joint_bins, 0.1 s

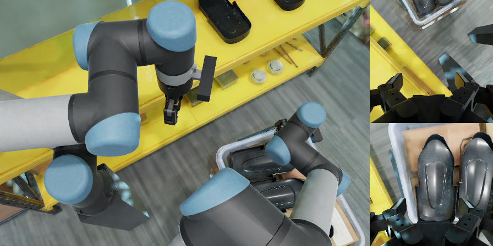R joints -164 -39 81 -132 -90 35, 659 78 -9, 1 0 -100, -33 -94 0, 85. L joints -204 -117 116 -88 -89 17, 326 255 371, 0 2 -100, -65 -76 -2, 85. Camera 186 -28 1004, 19 33 -92, 87 -50 0

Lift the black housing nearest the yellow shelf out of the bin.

131 133 125 127 127 130 255 128 128 128 128 128 128 255
